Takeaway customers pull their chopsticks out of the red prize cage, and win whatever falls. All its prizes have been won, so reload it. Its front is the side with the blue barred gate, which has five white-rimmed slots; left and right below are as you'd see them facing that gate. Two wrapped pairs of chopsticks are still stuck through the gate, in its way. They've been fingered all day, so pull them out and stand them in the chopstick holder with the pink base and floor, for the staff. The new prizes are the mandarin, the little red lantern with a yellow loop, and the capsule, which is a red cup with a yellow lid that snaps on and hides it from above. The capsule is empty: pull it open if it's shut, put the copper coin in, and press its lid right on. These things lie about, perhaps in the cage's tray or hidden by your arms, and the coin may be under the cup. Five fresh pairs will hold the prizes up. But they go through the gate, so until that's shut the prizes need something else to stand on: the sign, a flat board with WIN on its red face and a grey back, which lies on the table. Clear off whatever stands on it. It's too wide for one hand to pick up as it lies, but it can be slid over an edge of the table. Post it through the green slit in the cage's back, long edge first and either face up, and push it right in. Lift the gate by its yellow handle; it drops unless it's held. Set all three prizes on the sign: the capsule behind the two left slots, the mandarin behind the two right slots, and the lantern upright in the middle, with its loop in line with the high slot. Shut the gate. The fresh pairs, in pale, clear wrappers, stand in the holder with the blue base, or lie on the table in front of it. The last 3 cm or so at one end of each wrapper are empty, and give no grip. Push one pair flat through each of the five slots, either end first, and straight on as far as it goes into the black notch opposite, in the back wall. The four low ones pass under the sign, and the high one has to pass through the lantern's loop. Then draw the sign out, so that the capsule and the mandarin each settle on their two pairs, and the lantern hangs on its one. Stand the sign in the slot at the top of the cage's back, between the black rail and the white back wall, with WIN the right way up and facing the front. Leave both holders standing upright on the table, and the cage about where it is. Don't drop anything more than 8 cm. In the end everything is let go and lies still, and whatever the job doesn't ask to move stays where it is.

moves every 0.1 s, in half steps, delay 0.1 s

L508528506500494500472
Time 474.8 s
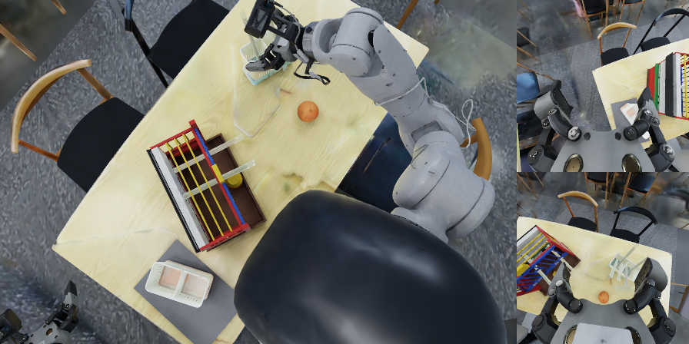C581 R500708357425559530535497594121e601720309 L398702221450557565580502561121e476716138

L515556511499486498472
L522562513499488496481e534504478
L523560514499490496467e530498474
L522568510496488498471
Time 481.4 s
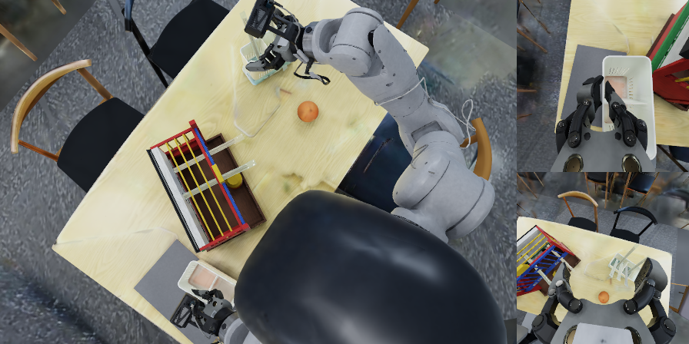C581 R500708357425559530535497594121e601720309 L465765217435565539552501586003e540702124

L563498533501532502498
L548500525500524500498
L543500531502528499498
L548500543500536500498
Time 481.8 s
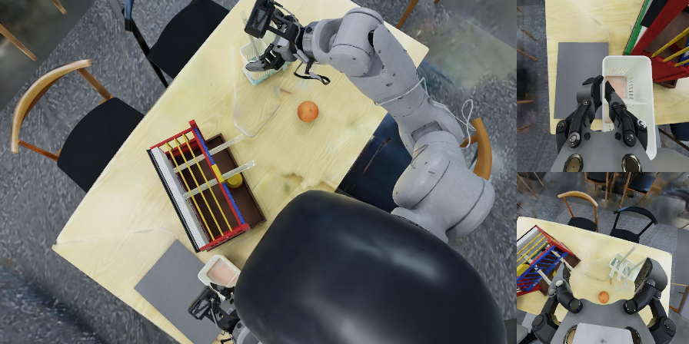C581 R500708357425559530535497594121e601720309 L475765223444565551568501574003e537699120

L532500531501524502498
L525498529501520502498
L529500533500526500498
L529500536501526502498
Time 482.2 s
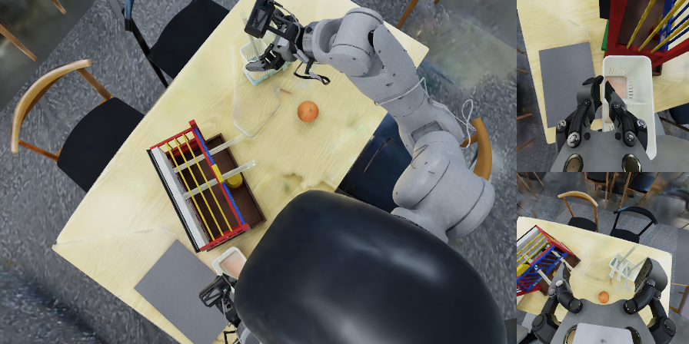C581 R500708357425559530535497594121e601720309 L482766229455565561580500560003e533700118

L514498522501514502498
L513500518501512502498
L514502519501512502498
L513504518501512502498
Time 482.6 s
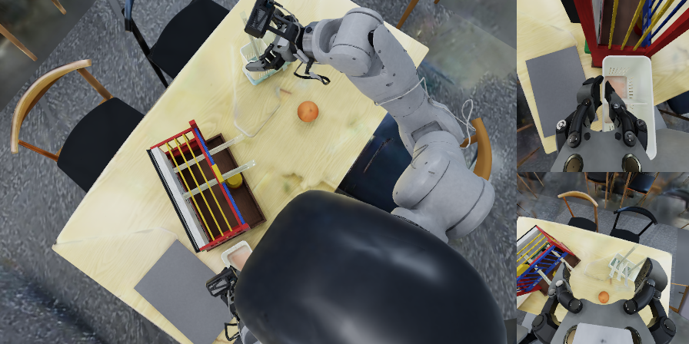C581 R500708357425559530535497594121e601720309 L486766233460565565586500552003e529702118

L512502516501510502498
L510500512500510500498
L508500509500506500498
L500502506
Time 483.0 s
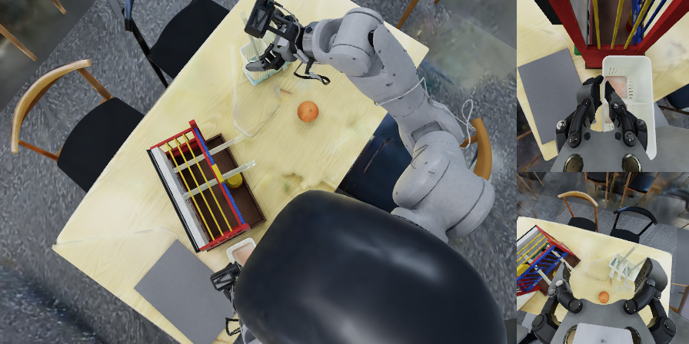C581 R500708357425559530535497594121e601720309 L488767235464565567588500547003e528703118

L498506504
L500510503
L501508504
L500502503501500502522
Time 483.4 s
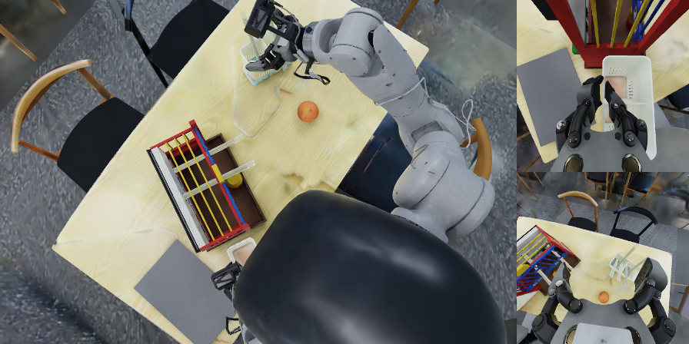C581 R500708357425559530535497594121e601720309 L488769235464565567589501546003e527704118

L500502503500502500522
L500500503500502500517
hold
hold
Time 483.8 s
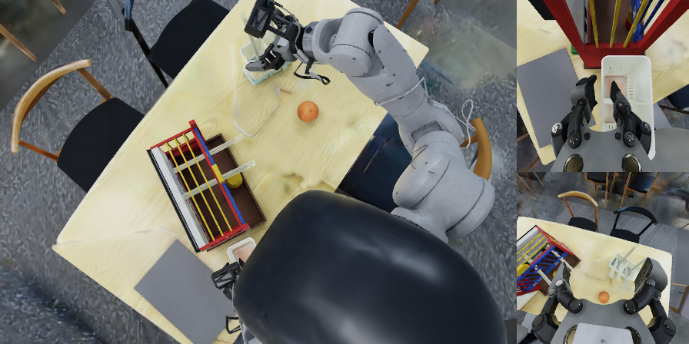C581 R500708357425559530535497594121e602719310 L488769235465565567589500546023e527704119

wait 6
Re522482510
Re542464521
R503504500e552452526
R504504502e551446528
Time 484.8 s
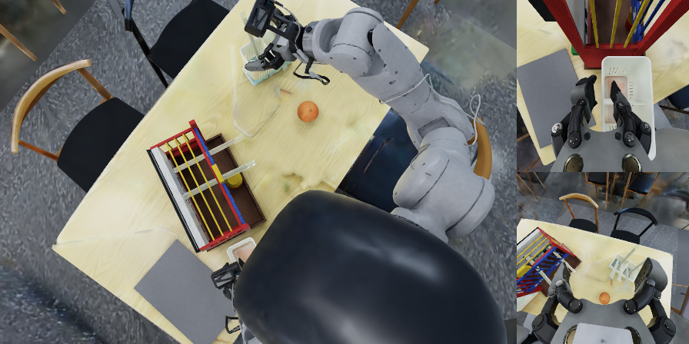C581 R500707357424558530536498593121e607714312 L488769236465565568589501546023e527704119

R504504502e549442526
R504504502e545440524
R504506502e541438523
R504504502e537436521
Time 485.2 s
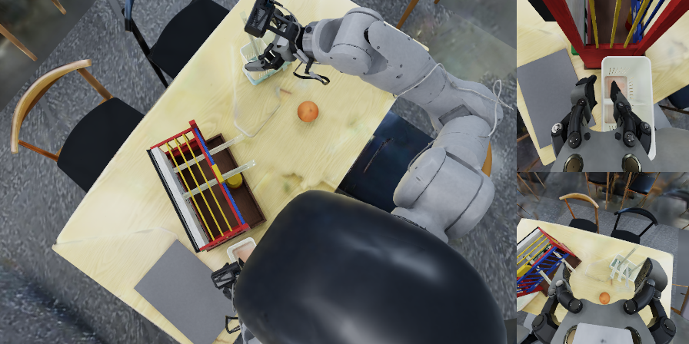C581 R500707357424558530535498594121e615703317 L488769236465565568589501546023e527704119

R504504502e531440518
R504504502
R503504500
hold
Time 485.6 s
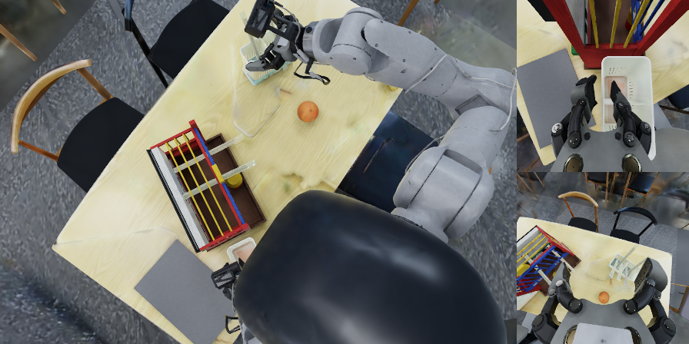C581 R500708357425559530535497594121e619696319 L488769236465565568589501546023e527704119

hold
hold
R489518478487504509475 L498472504
R479538457476508518475 L497444508
R477548449472508519460 L472444492
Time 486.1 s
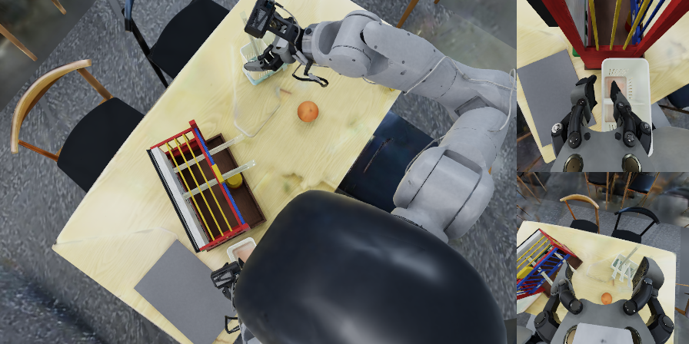C581 R498710354422556528538506592099e619699317 L487764236465565567589501546023e526703117

R481542453475508517473 L452462473
R484532463481506514484 L446478465
R487530464481506514477 L443478470500498503505
R488532462479506516479 L437480473501498502505
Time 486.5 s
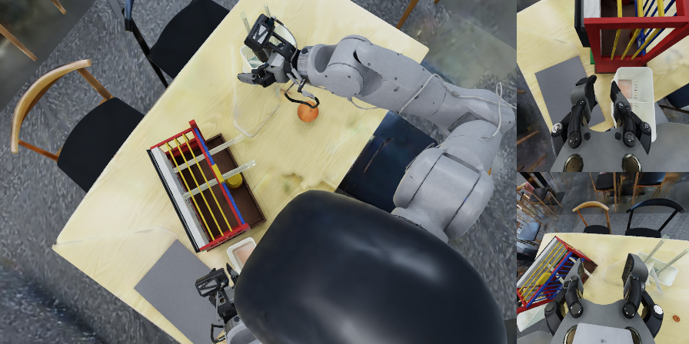C581 R495717347418551525541524588066e619707310 L478758231465564568589500546025e522700114

R489532460478506514486 L430478474
R493530458478506514483 L427474489500498503512
R496526459479506516485 L429470506501498504511
R499528459479506516491 L429466516504498505507
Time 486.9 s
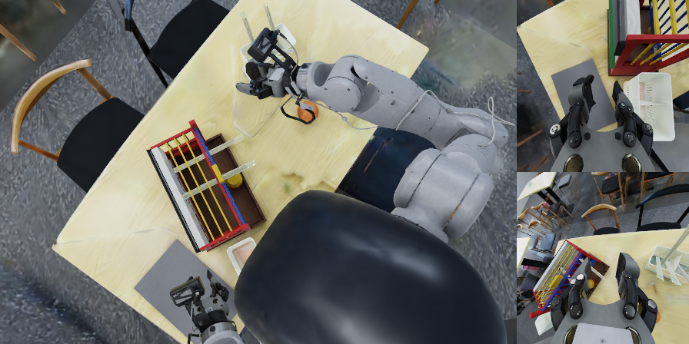C581 R493722339413545522541540582040e620714301 L465753229464564568589500546037e516700113

R503526458478506514490 L429466519504498505514
R506524455478506514491 L429466522504498505513
R507522457479508516494 L429466525505498503509
R505516472487504509500 L455478515
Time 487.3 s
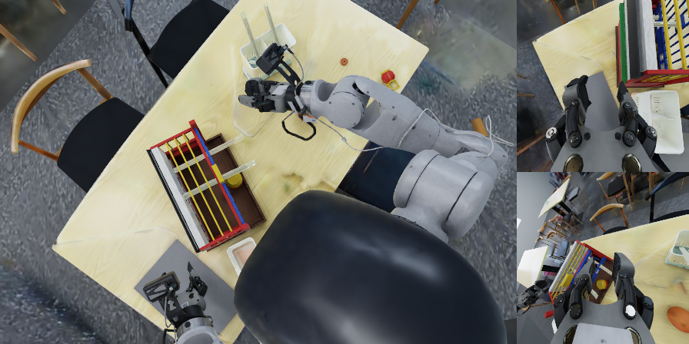C581 R493726332410540520540554574031e621718291 L454748233463562569588500547050e511706116

R509514471487504509500 L454476508504498505512
R514512464482506513500 L447474506503498503511
R520520456478506514500 L429464506504498505508
R521518458478506514500 L429462495505498503509
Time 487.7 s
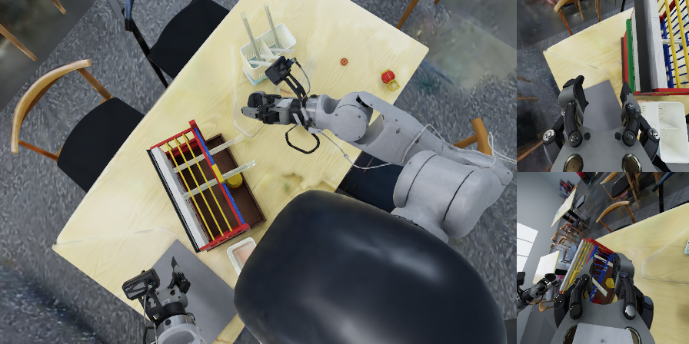C581 R496729325408533519537566565030e624718279 L442742235462559571588500547062e504709120

R521518458478508514500 L430460481504496505508
R521518458481508514500 L434462475504496505505
R522518455479508513500 L441464466504498505500
R523518456478508514500 L447466454503496503500
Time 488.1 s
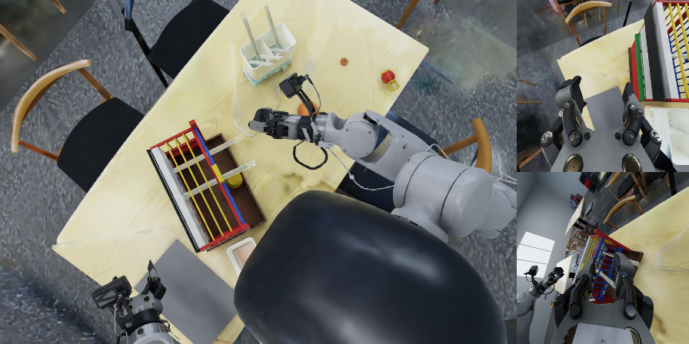C581 R499731318406527519533576555030e628717267 L432735232460556572588500548069e500710120

R523518456479508516500 L448468447503496503500
R523524459478508514500 L454470444504498502500
R520528462476506513500 L456470440504496502500
R518528463478506514500 L458470436503496503500
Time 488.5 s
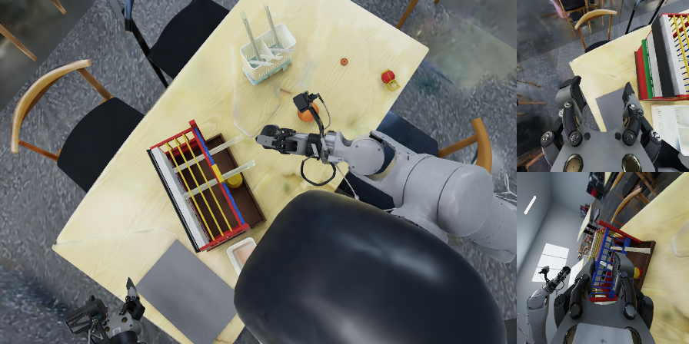C581 R504735308404519520525588540030e630712254 L422728221458553574587500549069e501706117

R516532467479508513500 L459472438503496503500
R513538470479508513500 L458472436
R510538472478508514500 L459472438504496502500
R507526483485504507500 L473484460
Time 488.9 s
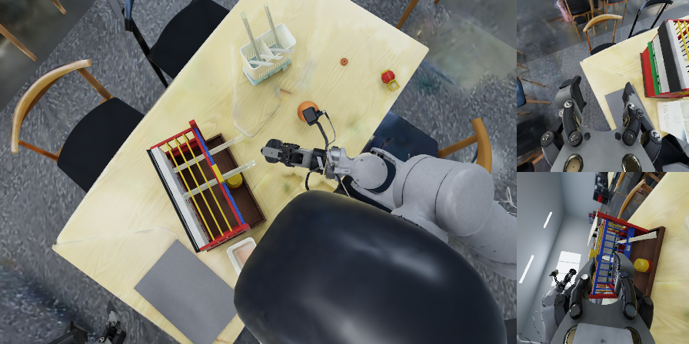C581 R506741302403511523517595526030e630709247 L414722210457550575587500550069e503704115

R506538482482506510500 L488496484
R506550476476510518500
R505566475473510518500
R501556480476508515500
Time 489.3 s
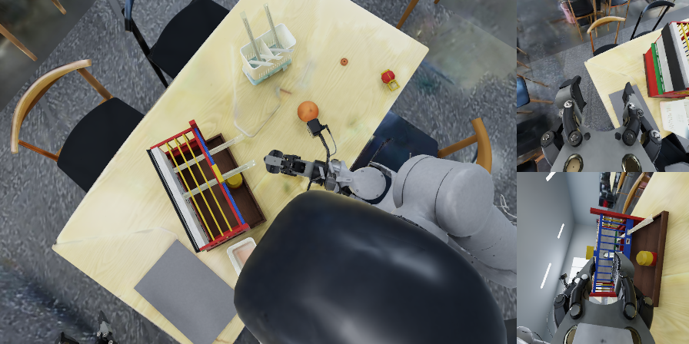C581 R507749298404505526508599512030e628710243 L413721208456550575586501551069e503703114

R501546486481506511500
R501528492488504508500
R489516491494502505500
R482508489
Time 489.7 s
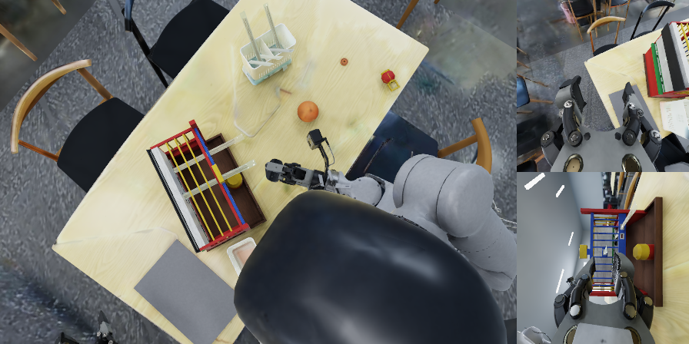C581 R507755296404502529503600503030e625712242 L413721208456550575586500551069e503703114

R481506487
R484504490497502503500
R488502492
R489502494
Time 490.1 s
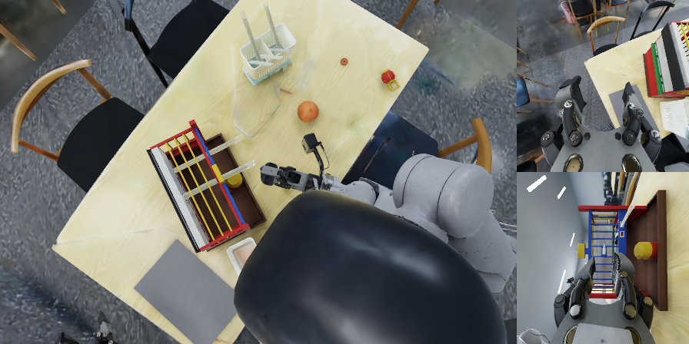C581 R504757294404501530502600501030e622714241 L413721208456550575586500551069e503703114

R489502494
R489504494497500503500
R490504495
R493502495
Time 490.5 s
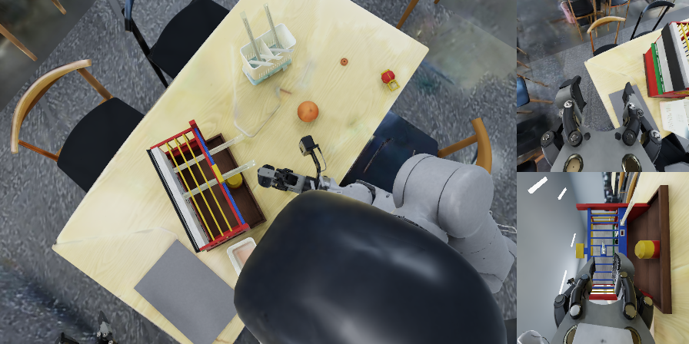C581 R502757293405501530501600499030e621715240 L413721208456550575586500551069e503703114

R497498497
hold
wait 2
R480498504
R465498509
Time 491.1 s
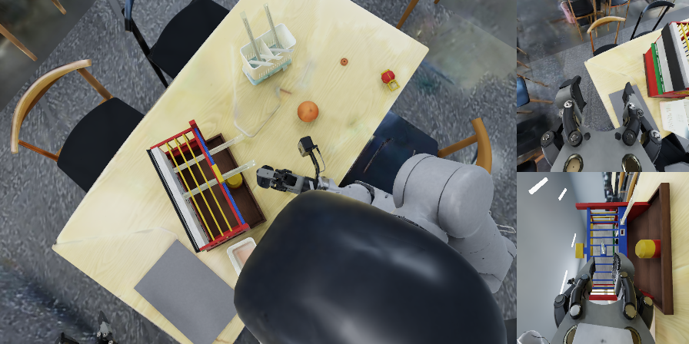C581 R501757293405501530501600499030e620716241 L413721208456550575586500551069e503703114

R461496513
R478498508
R481500506
R481502506
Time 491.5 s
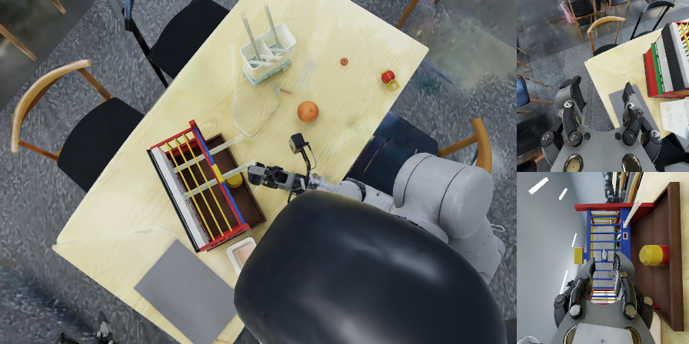C581 R496757295405500530500600499030e616719241 L413721208456550575586500551069e503703114

R480500504
R484500503
R487500503
R487500506
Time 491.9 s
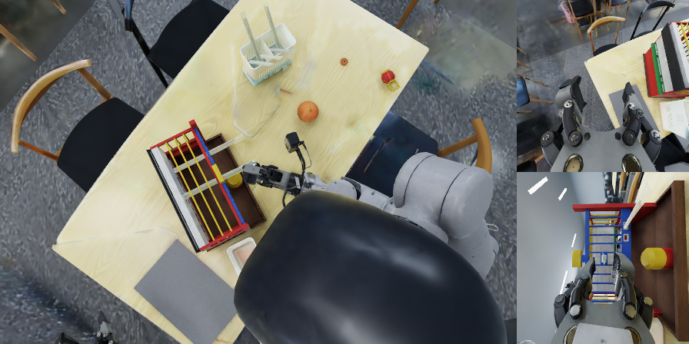C581 R493757296405500530500600499030e614721242 L413721208456550575586500551069e503703114

R485502505
R487502503
R491500502
R496500501500500500494
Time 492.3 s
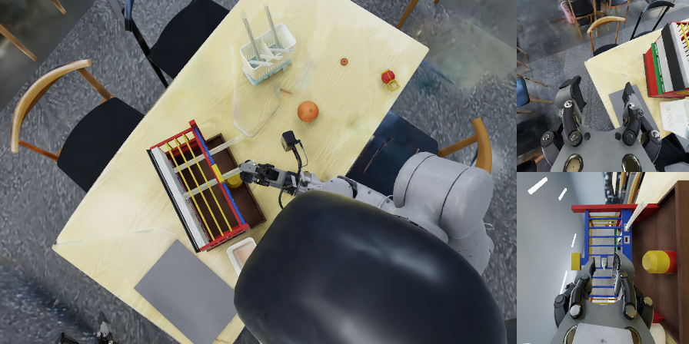C581 R491757296405500530500600499030e613722243 L413721208456550575586500551069e503703114

R497500500501500502494
R499502498500500500488
R500502500500500500488
R500502500500500500488
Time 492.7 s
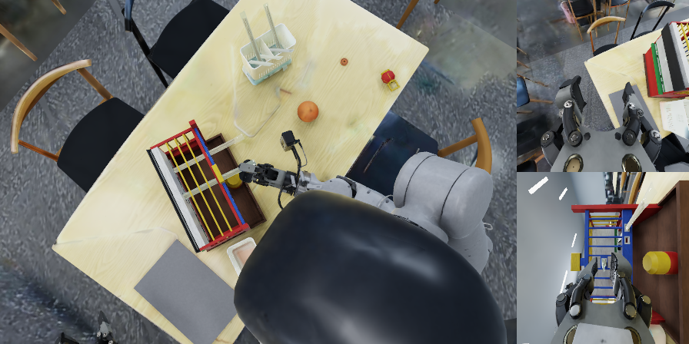C581 R491757296405500530500600500019e613722243 L413721208456550575586500551069e503703114

R500500500500500500491
R500500500500500500492
R498500501500500500494
R498500501500500500495
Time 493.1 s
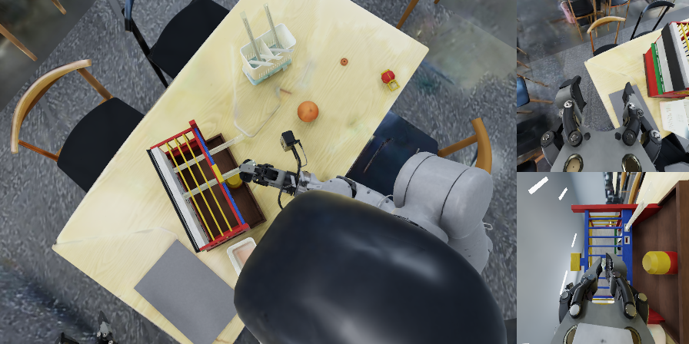C581 R491757296405500530500600500004e613722243 L413721208456550575586500551069e503703114

hold
hold
hold
R500500500500500500504
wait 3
R523500512
R547500523
R564500534
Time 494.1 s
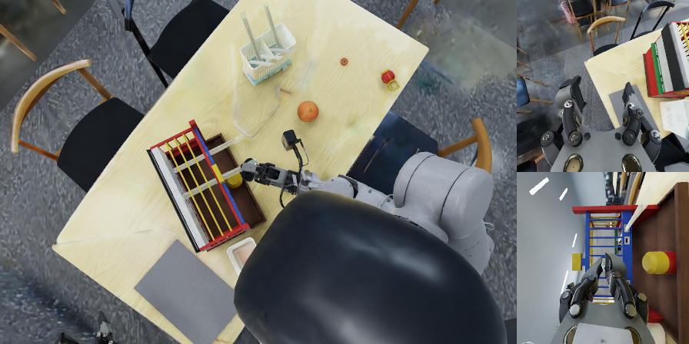C581 R494757299405499530499600499003e615721244 L413721208456550575586500551069e503703114

R567500535
R570498535
R545498522
R542498521
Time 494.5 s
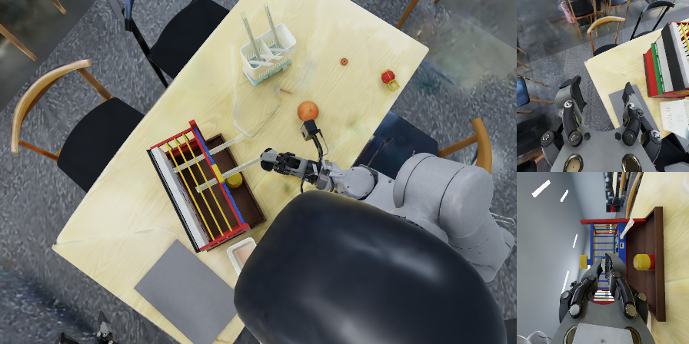C581 R505757304405500530499600499003e622717246 L413721208456550575586500551069e503703114

R553496528
R568498536
R547498523
R545488512510492499500
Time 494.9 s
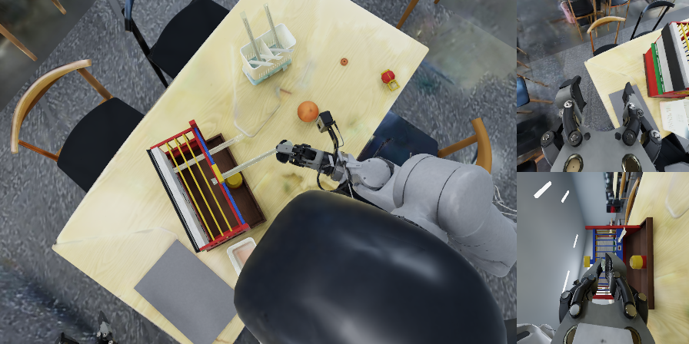C581 R516756310405500530500600499003e628713250 L413721208456550575586500551069e503703114

R551474506517484501500
R537468494526478499500
R516464478530474501500
R502460469531472502500
